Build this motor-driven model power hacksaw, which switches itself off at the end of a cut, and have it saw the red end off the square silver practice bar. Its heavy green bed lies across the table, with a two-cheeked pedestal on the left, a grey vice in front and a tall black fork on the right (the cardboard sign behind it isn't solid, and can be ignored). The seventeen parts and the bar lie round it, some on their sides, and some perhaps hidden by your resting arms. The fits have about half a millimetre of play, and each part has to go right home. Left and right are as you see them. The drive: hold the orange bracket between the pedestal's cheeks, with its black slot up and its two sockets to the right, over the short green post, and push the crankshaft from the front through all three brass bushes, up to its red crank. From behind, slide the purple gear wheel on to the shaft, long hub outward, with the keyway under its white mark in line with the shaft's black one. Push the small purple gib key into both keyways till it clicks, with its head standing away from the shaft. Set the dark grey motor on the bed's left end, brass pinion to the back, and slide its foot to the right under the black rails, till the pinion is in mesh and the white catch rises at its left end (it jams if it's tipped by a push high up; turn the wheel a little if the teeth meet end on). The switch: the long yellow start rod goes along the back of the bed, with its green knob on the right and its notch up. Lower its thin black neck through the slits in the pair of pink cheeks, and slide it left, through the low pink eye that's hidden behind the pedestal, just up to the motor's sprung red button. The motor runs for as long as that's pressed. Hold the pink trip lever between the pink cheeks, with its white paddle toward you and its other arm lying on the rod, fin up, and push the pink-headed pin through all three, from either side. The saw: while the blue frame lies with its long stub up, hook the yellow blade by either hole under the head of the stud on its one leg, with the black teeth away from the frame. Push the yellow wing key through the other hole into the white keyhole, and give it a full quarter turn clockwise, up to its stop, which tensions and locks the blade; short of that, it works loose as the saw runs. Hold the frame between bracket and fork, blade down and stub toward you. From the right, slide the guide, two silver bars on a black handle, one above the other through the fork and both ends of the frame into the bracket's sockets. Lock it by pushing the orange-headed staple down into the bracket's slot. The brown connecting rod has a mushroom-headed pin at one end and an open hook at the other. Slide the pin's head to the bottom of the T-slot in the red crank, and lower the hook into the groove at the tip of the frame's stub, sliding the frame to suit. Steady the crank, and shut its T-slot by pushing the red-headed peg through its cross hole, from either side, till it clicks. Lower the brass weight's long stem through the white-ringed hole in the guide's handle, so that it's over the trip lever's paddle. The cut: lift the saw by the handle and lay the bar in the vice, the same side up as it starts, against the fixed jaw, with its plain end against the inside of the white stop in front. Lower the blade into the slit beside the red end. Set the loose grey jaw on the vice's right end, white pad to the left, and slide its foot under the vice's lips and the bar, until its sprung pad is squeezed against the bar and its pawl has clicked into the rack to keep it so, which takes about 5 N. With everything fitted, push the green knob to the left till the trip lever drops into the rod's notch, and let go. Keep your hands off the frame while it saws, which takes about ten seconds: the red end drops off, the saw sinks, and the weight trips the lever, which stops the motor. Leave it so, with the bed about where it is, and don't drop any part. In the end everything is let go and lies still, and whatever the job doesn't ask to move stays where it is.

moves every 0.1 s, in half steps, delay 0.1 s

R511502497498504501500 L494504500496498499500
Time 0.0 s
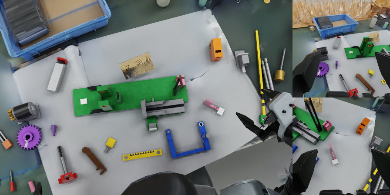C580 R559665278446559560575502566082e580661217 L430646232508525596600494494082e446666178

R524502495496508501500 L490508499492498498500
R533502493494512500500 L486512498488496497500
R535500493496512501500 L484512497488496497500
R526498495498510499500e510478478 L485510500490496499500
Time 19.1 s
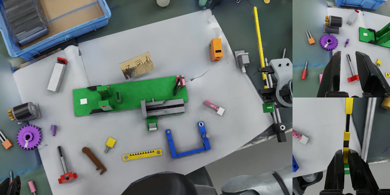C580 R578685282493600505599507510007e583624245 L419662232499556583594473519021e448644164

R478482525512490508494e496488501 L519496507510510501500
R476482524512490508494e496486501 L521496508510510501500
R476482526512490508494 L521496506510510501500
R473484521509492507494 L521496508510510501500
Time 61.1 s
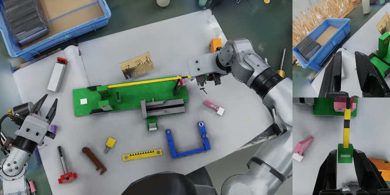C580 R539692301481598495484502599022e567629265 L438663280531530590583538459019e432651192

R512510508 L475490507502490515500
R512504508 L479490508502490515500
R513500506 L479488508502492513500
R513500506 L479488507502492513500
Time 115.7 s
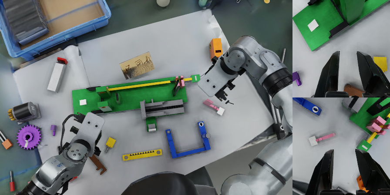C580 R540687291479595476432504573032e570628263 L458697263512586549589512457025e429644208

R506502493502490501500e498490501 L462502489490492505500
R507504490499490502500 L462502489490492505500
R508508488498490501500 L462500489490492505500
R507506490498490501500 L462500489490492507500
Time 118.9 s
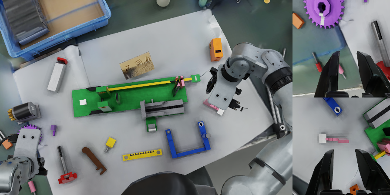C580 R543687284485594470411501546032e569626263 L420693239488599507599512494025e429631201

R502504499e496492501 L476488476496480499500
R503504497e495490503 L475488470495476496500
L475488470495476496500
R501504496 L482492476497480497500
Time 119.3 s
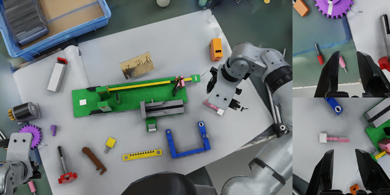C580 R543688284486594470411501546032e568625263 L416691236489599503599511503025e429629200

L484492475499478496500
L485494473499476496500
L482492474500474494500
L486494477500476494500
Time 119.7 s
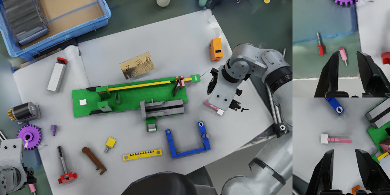C580 R544688284486594470412502547032e568625263 L414690231491600500599509514025e430628198

L487494482499482496500
L491498481499482496500
L491500481501482496500
L491500481501480496500
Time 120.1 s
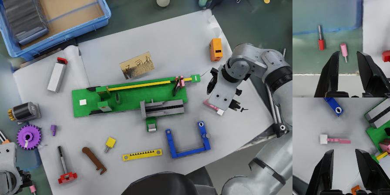C580 R543688284485594470412501547032e568625263 L413690228494600498597506523025e430627198

L490500485504480495500
L492500485504482495500
L491500489501486498500
L493502494502490501500
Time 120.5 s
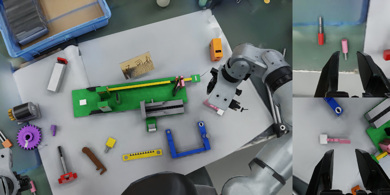C580 R543688284485594470412501547032e568625263 L413691226498600499595503531025e431626197

L493504494502490501500
L493506494502492499500
L493506496502492499500
L491504495500492500500
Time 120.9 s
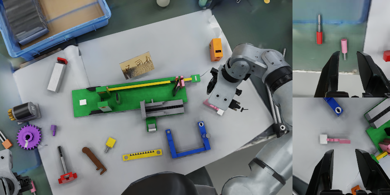C580 R543688284485594470412501547032e568625263 L413692225499600499594501534025e431626196

L491504493500492500500
L491506493500492500500
L491506493502492501500
L491504495502492501500
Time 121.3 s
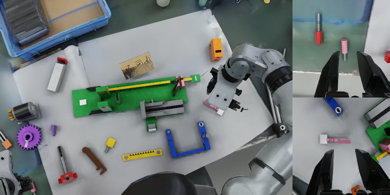C580 R543688284485594470412501547032e568625263 L413694224500600499594500535025e430626197

L493504494502492501500
L491504493502492501500
L493506494502492501500
L491504495500492500500
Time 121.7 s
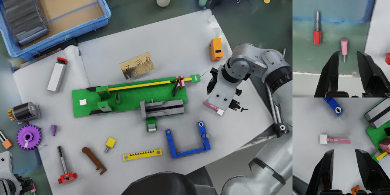C580 R543688284485594470412501547032e568625263 L413695224501600499593499537025e430626196

L491502495499492502500
L491498495499494502500
L491496495
L491496495
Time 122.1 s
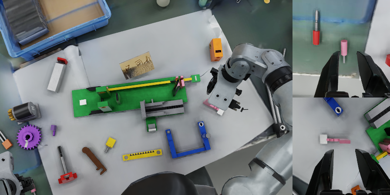C580 R543688284485594470412501547032e568625263 L413696224502600499592499538025e430627197

L491496495
L491496495
L491496495
L491496495
L491496495
L491496495
L491496495
L491496495
L491496495
L491496495
L491496495
L491496495
L491496495
L491496495
L491496495
L491496495
L491496495
L491496495
L491496495
L491496495
L492496498
L492496498
L492496498
L494496498
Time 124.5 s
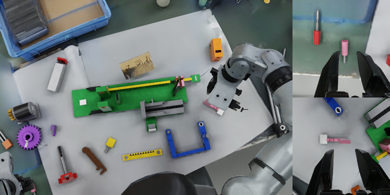C580 R543688284485594470412501547032e568625263 L413696224501600499592499539025e430627197

L494496498
L494496498
L494500498
L492502498
L492506498
L492508498
L492508498501496502500
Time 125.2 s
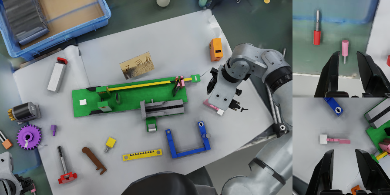C580 R543688284485594470412501547032e568625263 L413697224501600500592499539025e430627197

L490506497
L492506498
L492506500
L492508500
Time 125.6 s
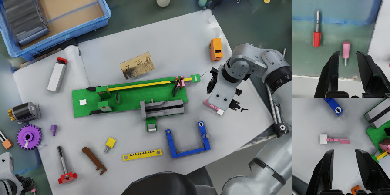C580 R543688284485594470412501547032e568625263 L412699224501600500592499539025e430627197

L492506498499494502500
L491504495
L493506496
L496508499
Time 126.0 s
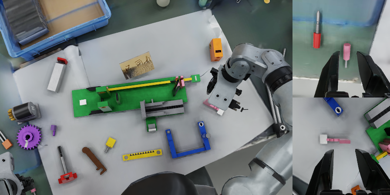C580 R543688284485594470412501547032e568625263 L412700224501600500592500540025e430628197

L494508498
L494508498
L494508498
L494508498
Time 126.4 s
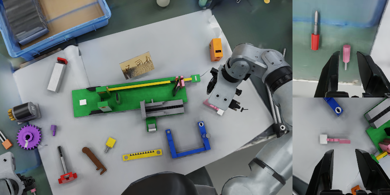C580 R543688284485594470412501547032e568625263 L412701224501600500591499541025e430629197

L492508498
L492508498
L492506498
L493506496
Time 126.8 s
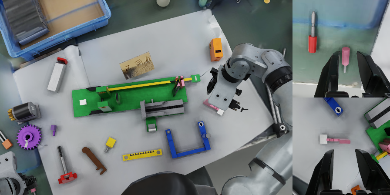C580 R543688284485594470412501547032e568625263 L412703224502600500591498541025e429630198

L491506495
L493506496
L492508498
L493508496
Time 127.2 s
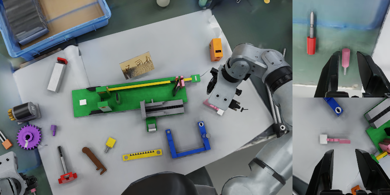C580 R543688284485594470412501547032e568625263 L413704224502600500591498541025e429631198

L491508495
L491504495
L492500498
L492498498
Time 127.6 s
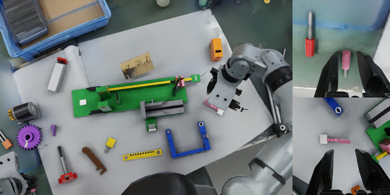C580 R543688284485594470412501547032e568625263 L412705224501600500591499541025e429631198

L492498498
L492498498
L492498498
L492498498
L494498498
L492498498
L494498498
L494498498
L494498498
L494498498
L494498498
L494498498
L494498498
L496498499
hold
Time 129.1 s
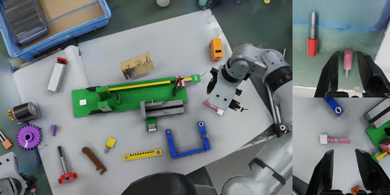C580 R543688284485594470412501547032e568625263 L412705224501600500591500542025e429631198

hold
hold
L498500499500500500474
L498500499500500500474
L498500499500502500489
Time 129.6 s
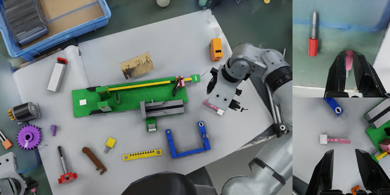C580 R543688284485594470412501547032e568625263 L411705223500600500591500542011e429631198

L500500500500502500490
L500500500500500500490
L502500501500500500490
hold
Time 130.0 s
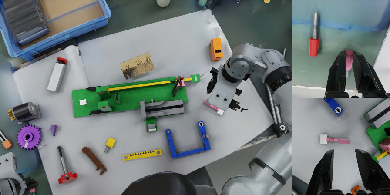C580 R543688284485594470412501547032e568625263 L411705223500600500591500541011e429631198

hold
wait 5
L500484500
L500466500
L483456516508506509490
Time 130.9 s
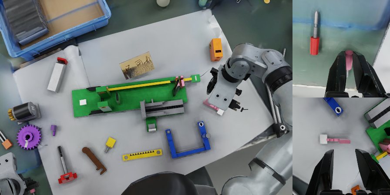C580 R543688284485594470412501547032e568625263 L411704223500600500591500542011e429631198

L465458534516510515490
L462470537516512517490
L465480534515512515490
L469486529513512514490
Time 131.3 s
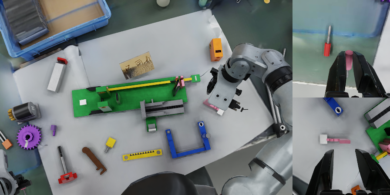C580 R543688284485594470412501547032e568625263 L406698227493600507593504537011e430627197

L469488529513510514490
L469486527511510513490
L471486527511510513490
L473486530511512512490
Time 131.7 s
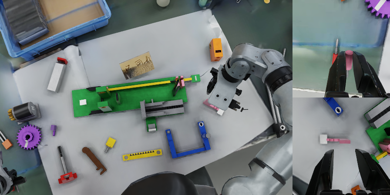C580 R543688284485594470412501547032e568625263 L402696231486598514594509532011e430627197

L477486531513514512490
L474484532513514514490
L478486527511512512490
L480486526509512511490
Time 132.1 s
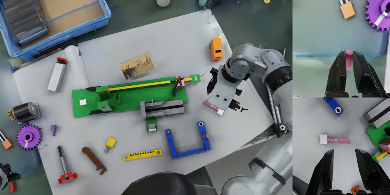C580 R543688284485594470412501547032e568625263 L398694235481596521596513526011e430627197

L479484529511514512490
L479484531511516513490
L478482533513516514490
L485486525510512509490
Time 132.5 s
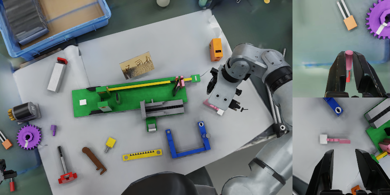C580 R543688284485594470412501547032e568625263 L395691240477593529597518519011e430627197

L486486525508512509490
L485484525507516510490
L483480530509518513490
L484478533511518513490
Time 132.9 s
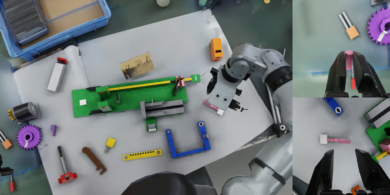C580 R543688284485594470412501547032e568625263 L393690243475591534597522513011e430628197

L485476539512524516490
L486470548513532518490
L490468549513540520490
L494468548511542520490
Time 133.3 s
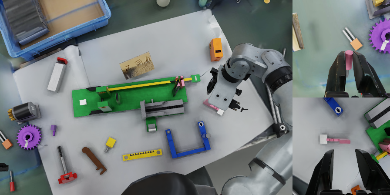C580 R543688284485594470412501547032e568625263 L391686249474586544596530499011e430628197

L502472544509540519490
L504476538507538519490
L504480530506528514490
L507484525502530513490
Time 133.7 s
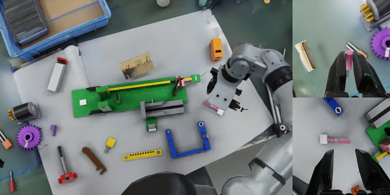C580 R543688284485594470412501547032e568625263 L391682256476580555589541478011e430629197

L514486525501536513490
L519486526499542516490
L520488524499544516490
L524494517496544515490
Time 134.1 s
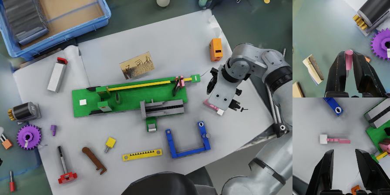C580 R543688284485594470412501547032e568625263 L394680260483579559578547459011e430629198

L526498512494542515490
L527504506490542514490
L529508502490542514490
L526512497488542513490
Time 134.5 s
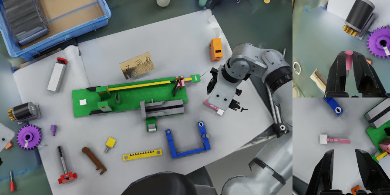C580 R543688284485594470412501547032e568625263 L399681261491581558561551439011e429630198

L527512493486542513490
L527516487484538512490
L525516484484536512490
L518512488487526509490
